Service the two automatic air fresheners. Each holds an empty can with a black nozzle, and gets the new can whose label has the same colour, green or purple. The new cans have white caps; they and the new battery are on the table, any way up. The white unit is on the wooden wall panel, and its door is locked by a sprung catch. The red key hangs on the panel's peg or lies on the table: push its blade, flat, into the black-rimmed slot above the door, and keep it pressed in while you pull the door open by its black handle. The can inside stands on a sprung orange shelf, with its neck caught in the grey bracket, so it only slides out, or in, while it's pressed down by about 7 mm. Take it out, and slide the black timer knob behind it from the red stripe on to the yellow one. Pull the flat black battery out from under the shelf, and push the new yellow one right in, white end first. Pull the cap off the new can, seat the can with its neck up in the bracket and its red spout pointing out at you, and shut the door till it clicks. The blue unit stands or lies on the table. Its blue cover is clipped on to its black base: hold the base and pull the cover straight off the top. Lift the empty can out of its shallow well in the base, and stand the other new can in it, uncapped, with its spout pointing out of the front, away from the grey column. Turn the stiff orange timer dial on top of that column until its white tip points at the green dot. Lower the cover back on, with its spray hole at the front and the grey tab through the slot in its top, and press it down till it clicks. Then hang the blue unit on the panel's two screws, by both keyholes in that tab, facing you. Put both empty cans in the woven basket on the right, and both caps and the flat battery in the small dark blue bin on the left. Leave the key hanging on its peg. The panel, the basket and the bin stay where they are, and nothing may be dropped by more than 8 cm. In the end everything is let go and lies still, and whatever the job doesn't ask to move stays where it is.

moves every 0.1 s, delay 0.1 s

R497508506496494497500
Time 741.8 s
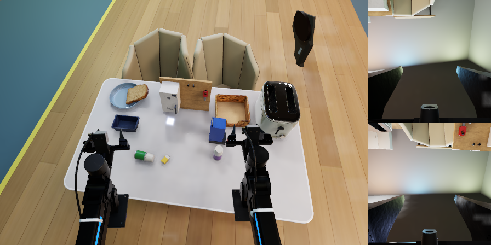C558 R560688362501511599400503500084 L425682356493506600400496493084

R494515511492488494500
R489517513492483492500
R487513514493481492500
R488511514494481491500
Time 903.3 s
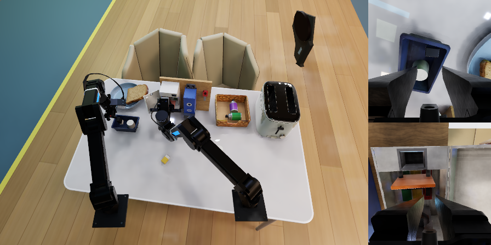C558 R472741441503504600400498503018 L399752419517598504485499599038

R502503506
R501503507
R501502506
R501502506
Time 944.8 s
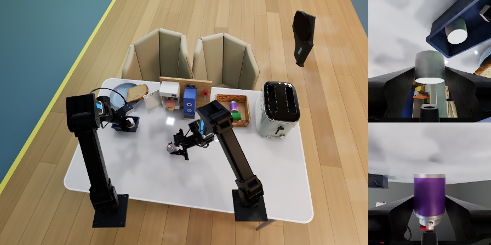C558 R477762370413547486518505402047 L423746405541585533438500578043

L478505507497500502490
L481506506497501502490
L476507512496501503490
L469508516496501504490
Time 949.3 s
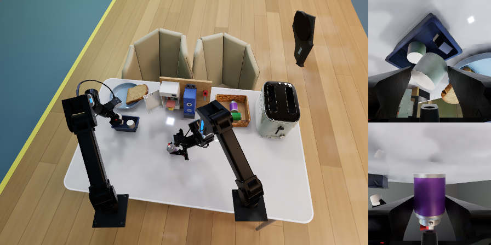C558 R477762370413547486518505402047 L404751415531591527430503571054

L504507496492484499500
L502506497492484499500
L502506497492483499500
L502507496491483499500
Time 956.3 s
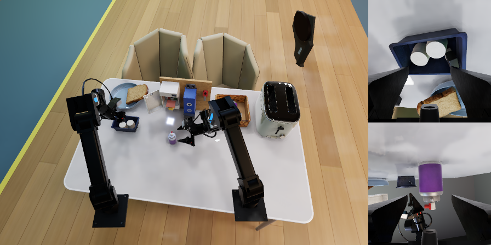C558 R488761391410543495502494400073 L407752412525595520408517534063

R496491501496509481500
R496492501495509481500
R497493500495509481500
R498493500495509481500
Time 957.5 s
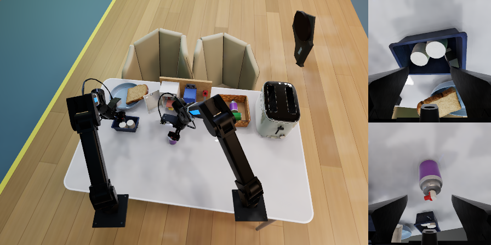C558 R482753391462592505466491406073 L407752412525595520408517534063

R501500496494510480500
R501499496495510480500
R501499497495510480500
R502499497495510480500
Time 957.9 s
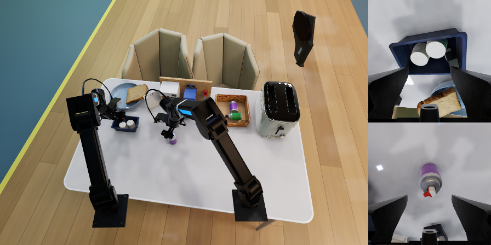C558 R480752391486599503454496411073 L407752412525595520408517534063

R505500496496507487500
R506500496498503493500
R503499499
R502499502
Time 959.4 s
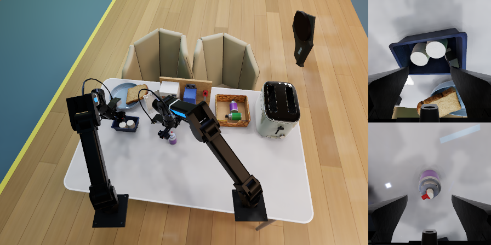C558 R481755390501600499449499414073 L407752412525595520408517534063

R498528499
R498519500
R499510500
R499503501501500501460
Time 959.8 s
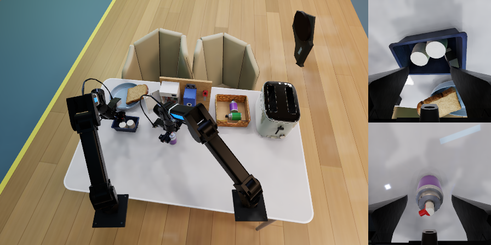C558 R481762390501600499448499414073 L407752412525595520408517534063

R499501500500500501460
R499500500500500500460
R499500500500500500460
R499500500500500500460
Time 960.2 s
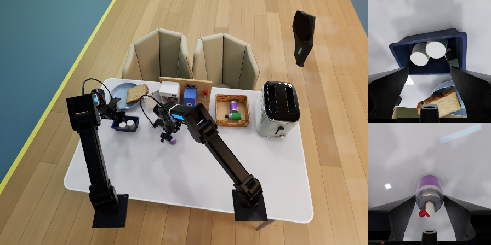C558 R481763390501600499448499414047 L407752412525595520408517534063

R499500500500500501460
R499498500
R499496500
R500496500500480500490
R500496500501460500490
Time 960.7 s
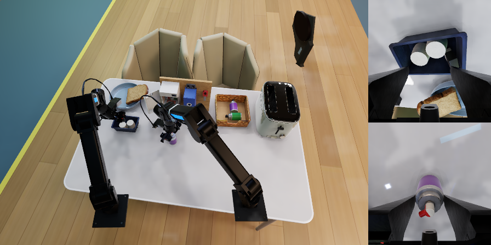C558 R481763390501600499451499413047 L407752412525595520408517534063

R499496500501448500490
R499497500501444500490
R498497500501443500490
R498496499501443500490
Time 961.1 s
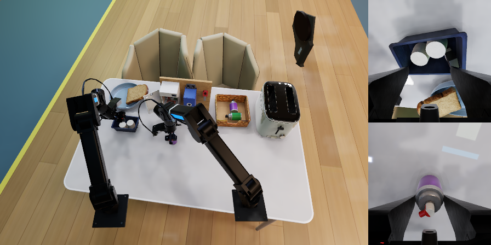C558 R481763391501600500517500402047 L407752412525595520408517534063

R499496499500443500490
R499497499500443500490
R498497499501443500490
R498497499501443500490
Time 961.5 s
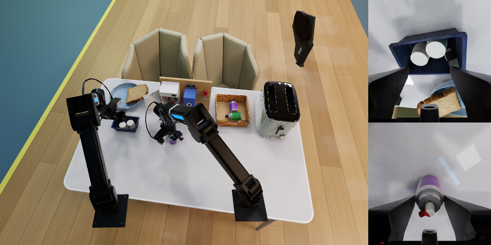C558 R480763392501600501577500436047 L407752412525595520408517534063

R499497498500443499490
R500496498500443499490
R500498498500463500490 L514501495505503497500
R500499498500483500490 L528501490510507494500
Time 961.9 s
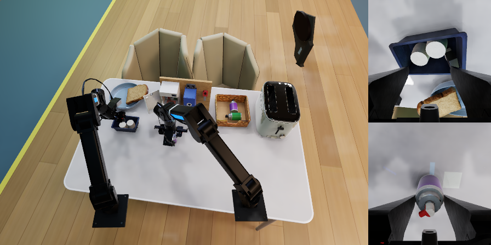C558 R479763392500600501600500493047 L408752411526594521408517535063

R500499498499495500490 L524500496510506494500
L525499499512507494500
R501500498 L529500494514508494500
R501501498 L522500495510506495500
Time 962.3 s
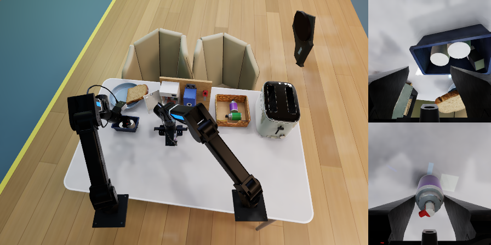C558 R479763392500600502600500496047 L419753406536588530413520546063

R501500498499499500524 L525500498512506494505
R501500498499499500524 L530500495514507493505
R501500498499499500520 L522500496511506495500
R501485498 L524499497511506495500
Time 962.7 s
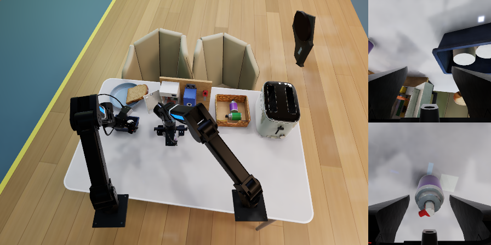C558 R479763392500600502600500497069 L429754402546581537419521555068

R501470498 L528500495513507494500
R501471499 L523501495511506494500
R512476498499504502500 L525501495511506494500
R524479496497507503500 L529504492513507493500
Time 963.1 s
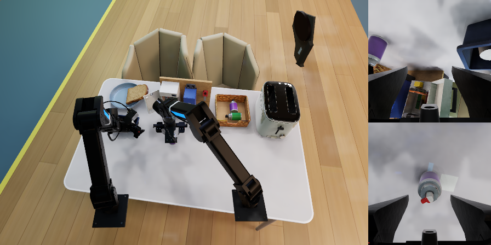C558 R480754391500600501600500497069 L438754400555571544425517564068

R520482500498507503500 L523505492510505494500
R521485502499508504500 L523503495509505494500
R527488497498509505500 L524502495511505494500
R529488497497510506500 L524505492510505494500
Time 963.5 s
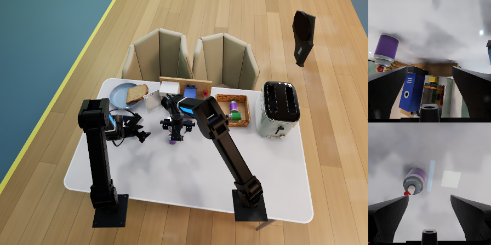C558 R491748389496600498599504487069 L447756396563561548432514572068

R517491502499507504500 L530505490512507493505
R503496501500502502500 L532506490514508492505
R496498497 L524504492510506493500
R497498497 L522502494510505494500
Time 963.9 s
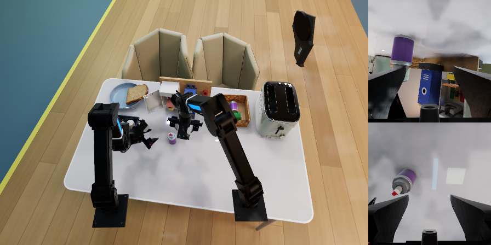C558 R496746391493600498598506481069 L458759391573548548441510580072

R498498499 L523503493510504494500
R498498499 L524505491509505494500
R499498499 L514501495506503496500
R499499500 L510501497505502497500
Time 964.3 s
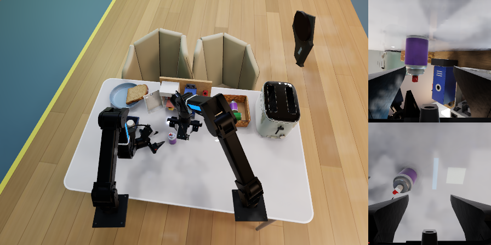C558 R496746390493600498598507481069 L466761389579538548446505584072

L510503496505502497500
L511504494504502497500
L510502495504502497500
L507501497503501498500
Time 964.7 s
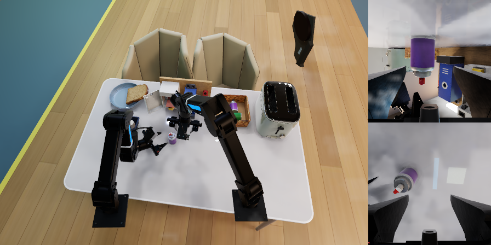C558 R496746390492600498598507481069 L470762388582532548449501586072

L507502496503501498500
L507503496502501498500
L506503496502501498500
L505502497
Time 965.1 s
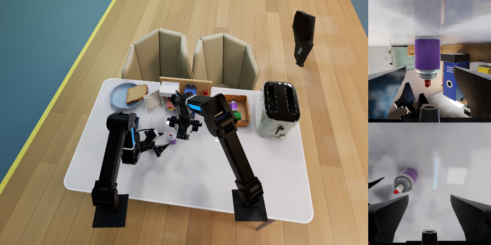C558 R495745390492600498598507481069 L472763387583528548451499587072

L502501497
L500501498
L499502499
L499502499
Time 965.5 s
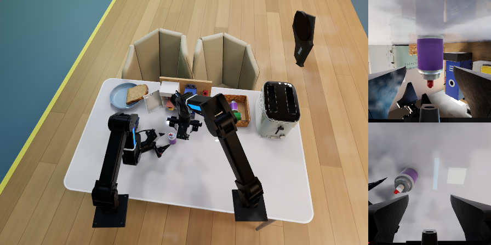C558 R495745390492600498598507481069 L473763386584527547451499587072

L499502499
L499501499
L499501499
hold
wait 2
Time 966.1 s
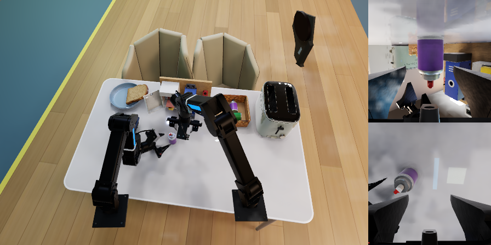C558 R495746390492600498598507481069 L473763386583528548450499587072

hold
R513495499499505502500 L507503505501499499500
R526491498498509504500 L515506510501498499500
R534486501498512506500 L520506512500497500500
R534485504499512506500 L519506513500496500500
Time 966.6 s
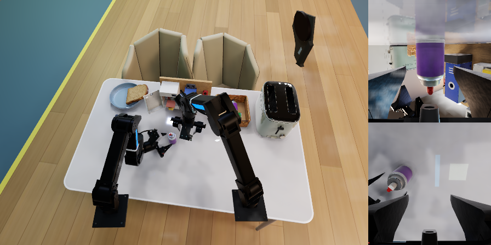C558 R504743389489599496596510472069 L478764389583527549449498586072

R518491501500507504500 L511505510499497500500
R505495501501502502500 L505504505
R497498500 L501502503499499500460
R499498501 L500502502499499500460
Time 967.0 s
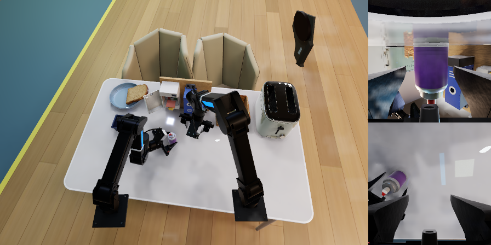C558 R509742389485599496593512466069 L481766391582527551447499585058

R500498501 L499502500499499500460
R500497501 L499501500500500500460
R499498501 L499501500500500500460
L500501500499500500460
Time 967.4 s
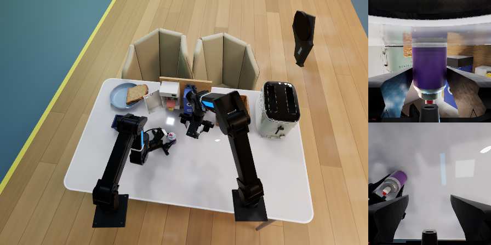C558 R509741389485599497593513466069 L481766391581526552447499585047

L499491501499499500490
L499480503
L498471515502493499490
L496466528505487498490
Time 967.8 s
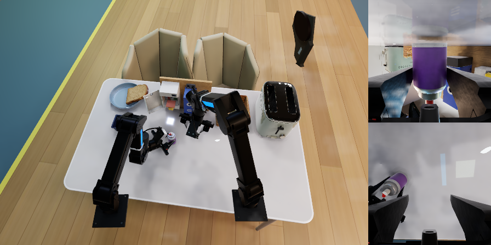C558 R508741389485599497593513466069 L481761392580528554444501583047

L496476522505489498490
L497476523505489498490
L496472527504486497490
L498474523504489498490
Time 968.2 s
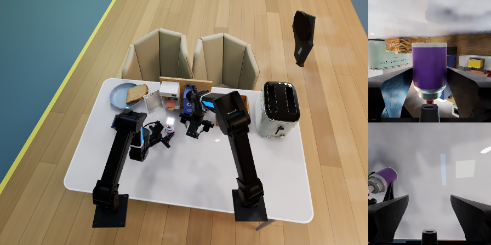C558 R509741389485599497593513466069 L479754401570526567431500572047

L496476522504489498490
L496478521503489498490
L496475523504489498490
L499481515504493498490
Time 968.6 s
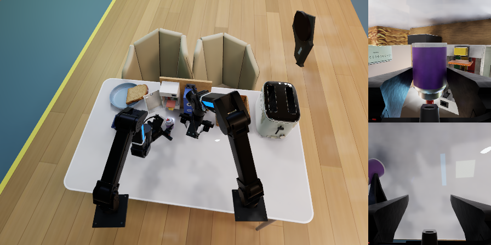C558 R509741389485599497593513466069 L478748408560524577421499562047

L499484513504494498490
L499484512504495498490
L499482514504495499490
L499482513504495499490
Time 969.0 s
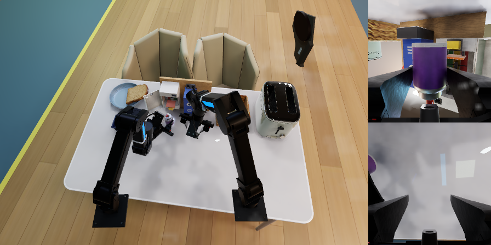C558 R509741389485599497593513466069 L477745412555522581417499556047

L500484511504496499490
L500485509504496498490
L500485509504496498490
L500484510504496498490
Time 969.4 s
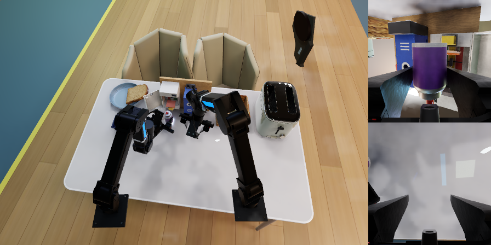C558 R509741389485599497593513466069 L476744414550522584414500552047

L500485509504497499490
L501487507503499499490
L502489505503500499490
L502489504504500499490
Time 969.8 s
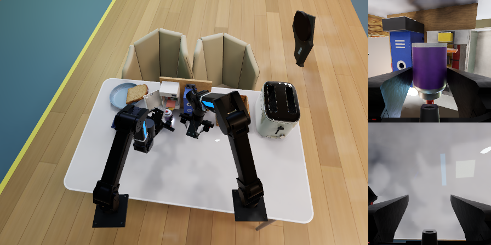C558 R508741389485599497593513466069 L476743415548522585413500549047

L502489504504500499490
L502489504504500499490
L501491503503500499490
L501493502
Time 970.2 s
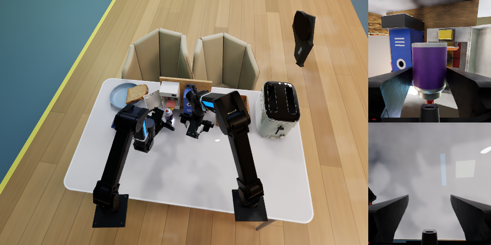C558 R508741389485599497593513466069 L477741416549520585413499550047

L500497501
hold
hold
hold
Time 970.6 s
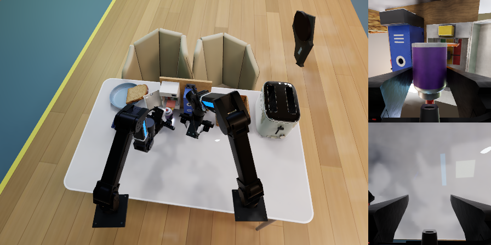C558 R508741389485599497593513466069 L477740416549518585413499550047

hold
R511496499499504502500 L499497505500492500490
R522492499498509504500 L498494510501484500490
R527490501497511505500 L498493512501480500490
R524492501498510504500 L496496511500481499490
R515495499498507503500 L494499508499485499490
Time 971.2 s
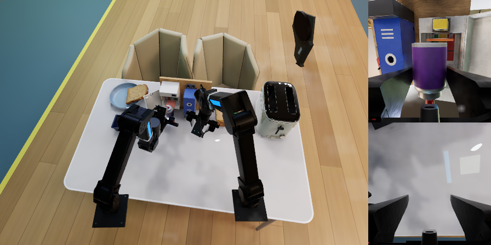C558 R518738389479598496588517456069 L477737420530516594405499531047

R506498499499504502500 L494499510499486500490
L496498512499487500490
L498499509499490500490
L498502507499495500490
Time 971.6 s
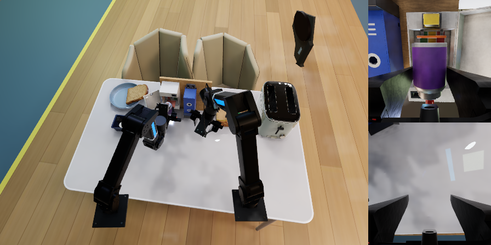C558 R519737389478597496587518454069 L476736424515516598401499516047

L498503507
L499504507
L499507506499499501490
L498508507
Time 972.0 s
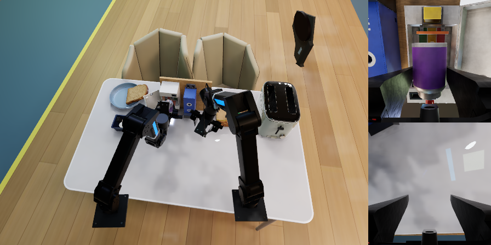C558 R519737389478597496586518453069 L477735427514514598401500515047

L498507507
L498506504
L498506501
L498506499
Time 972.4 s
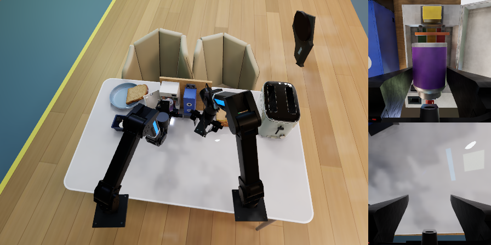C558 R519737389478597496586518453069 L477735429514514598401500514047

L498506499
L498506499
L498506499
L499505500
L499503500
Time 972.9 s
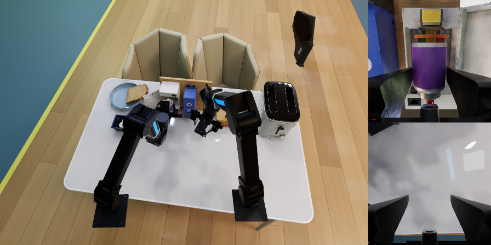C558 R519737389478597496586518453069 L477736429514516598401499514047

hold
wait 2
L500504500
L500509500
L500511500
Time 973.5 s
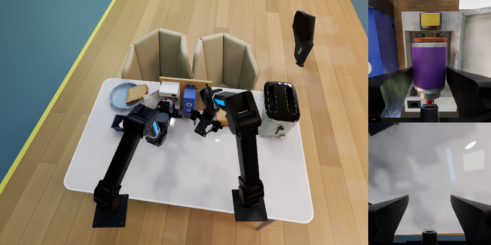C558 R519737389478597496586518453069 L477738429513516598401499514047

L500511500
L501511503497500501490
L501509506495500501490
L501507509493500501490
